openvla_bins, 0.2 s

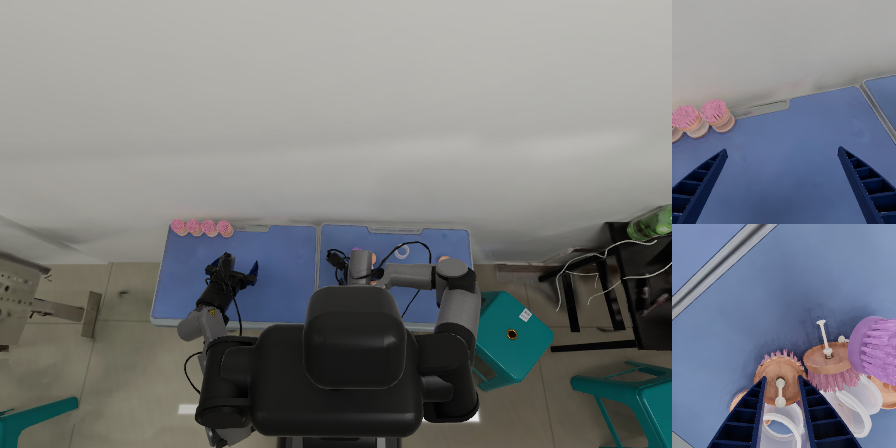R 51 201 1332, -9 18 98, 66 -73 20, 28. L -323 125 1219, 19 -55 81, 97 22 -8, 102. Camera 1364, -1 -36 -93

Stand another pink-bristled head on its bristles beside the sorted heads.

128 128 128 128 128 129 0 128 128 128 128 128 128 255
